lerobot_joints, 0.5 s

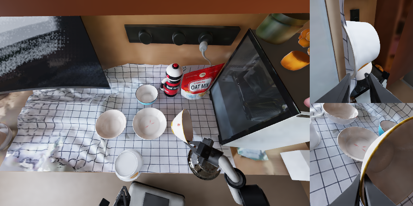R joints 3 45 -10 -129 8 15 -50, 505 -48 158, 35 85 -40, 93 -26 26, 5. L joints 49 37 -21 -100 112 -27 -90, 255 184 -16, 83 6 55, -54 -9 83, 25. Torso joints 581. Base. Camera 374 57 695, 47 11 -88, 23 -97 0
{"right_j1.pos": 3.5, "right_j2.pos": 44.7, "right_j3.pos": -9.8, "right_j4.pos": -129.5, "right_j5.pos": 8.3, "right_j6.pos": 14.6, "right_j7.pos": -50.2, "right_grip.pos": 5, "left_j1.pos": 49.4, "left_j2.pos": 37.4, "left_j3.pos": -21.3, "left_j4.pos": -100.3, "left_j5.pos": 111.8, "left_j6.pos": -27.4, "left_j7.pos": -90.1, "left_grip.pos": 28, "t1.pos": 581.4, "forward.pos": 0.0, "left.pos": 0.0, "turn_left.pos": 0.0}

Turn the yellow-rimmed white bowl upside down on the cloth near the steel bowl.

{"right_j1.pos": 15.2, "right_j2.pos": 41.4, "right_j3.pos": -4.4, "right_j4.pos": -129.4, "right_j5.pos": 22.0, "right_j6.pos": 6.4, "right_j7.pos": -50.2, "right_grip.pos": 0, "left_j1.pos": 49.4, "left_j2.pos": 37.4, "left_j3.pos": -21.3, "left_j4.pos": -100.3, "left_j5.pos": 111.8, "left_j6.pos": -27.4, "left_j7.pos": -90.1, "left_grip.pos": 28, "t1.pos": 581.4, "forward.pos": 0.0, "left.pos": 0.0, "turn_left.pos": 0.0}
